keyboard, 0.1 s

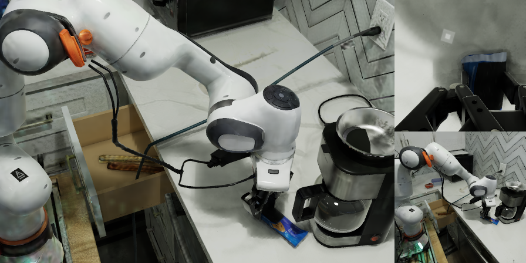R 155 926 689, 0 100 1, 77 -1 64, 45. Camera 940, 0 70 71, 100 0 0

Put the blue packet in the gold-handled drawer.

> x39
